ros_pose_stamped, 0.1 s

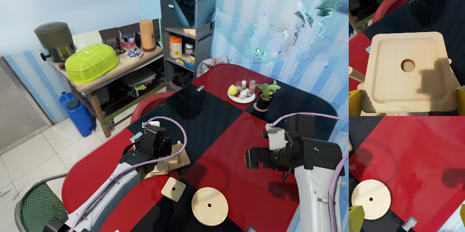R 273 -275 299, 46 2 -89, -1 -100 -2, 94. L 396 117 229, 79 6 -61, 7 -100 -1, 85. Camera -49 4 852, 69 4 -72, 2 -100 -3
right_pose: {position: {x: 0.2729, y: -0.2749, z: 0.2991}, orientation: {x: -0.972, y: 0.007, z: -0.235, w: 0.011}}
right_gripper: {position: 0.0944}
left_pose: {position: {x: 0.3962, y: 0.1174, z: 0.2290}, orientation: {x: -0.898, y: -0.028, z: -0.440, w: 0.021}}
left_gripper: {position: 0.0851}

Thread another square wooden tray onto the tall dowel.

right_pose: {position: {x: 0.2730, y: -0.2748, z: 0.2992}, orientation: {x: -0.972, y: 0.007, z: -0.235, w: 0.011}}
left_pose: {position: {x: 0.4044, y: 0.1157, z: 0.2607}, orientation: {x: -0.874, y: -0.041, z: -0.483, w: 0.005}}
left_gripper: {position: 0.0438}
